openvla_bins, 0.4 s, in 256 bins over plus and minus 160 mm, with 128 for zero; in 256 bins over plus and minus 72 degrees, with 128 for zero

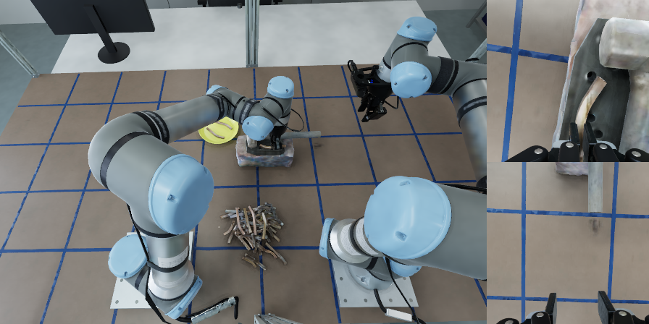R 405 -161 871, 0 49 87, -7 -87 49, 42. L 116 -62 998, 3 50 87, -11 -86 50, 9. Camera 975, -3 -49 -87

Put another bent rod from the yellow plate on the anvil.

128 128 128 128 128 128 123 128 128 128 129 128 128 87
